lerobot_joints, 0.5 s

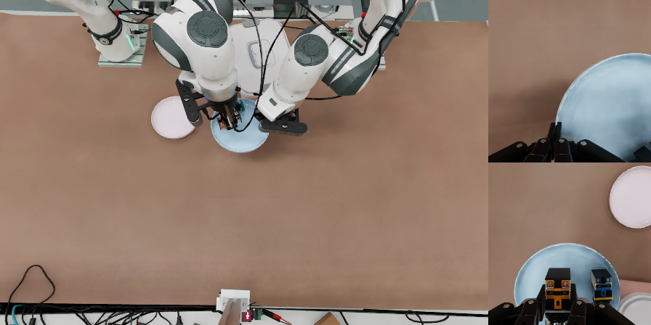R joints 27 28 24 -79 -9 105 119, 484 -26 313, -3 3 -100, -93 -36 2, 29. L joints -14 15 -27 -112 -1 130 -38, 464 103 236, 0 -14 -99, -4 -99 14, 3. Camera 869 26 1056, -33 0 -94, -1 100 0
{"right_j1.pos": 27.3, "right_j2.pos": 27.5, "right_j3.pos": 23.9, "right_j4.pos": -79.1, "right_j5.pos": -8.9, "right_j6.pos": 105.0, "right_j7.pos": 119.2, "right_grip.pos": 33, "left_j1.pos": -13.7, "left_j2.pos": 14.6, "left_j3.pos": -27.4, "left_j4.pos": -111.8, "left_j5.pos": -0.5, "left_j6.pos": 130.3, "left_j7.pos": -38.3, "left_grip.pos": 3}

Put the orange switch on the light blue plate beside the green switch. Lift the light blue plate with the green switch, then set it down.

{"right_j1.pos": 29.3, "right_j2.pos": 30.4, "right_j3.pos": 22.1, "right_j4.pos": -76.0, "right_j5.pos": -11.6, "right_j6.pos": 104.5, "right_j7.pos": 121.8, "right_grip.pos": 0, "left_j1.pos": -13.9, "left_j2.pos": 17.6, "left_j3.pos": -27.0, "left_j4.pos": -108.3, "left_j5.pos": 1.8, "left_j6.pos": 128.7, "left_j7.pos": -40.8, "left_grip.pos": 0}
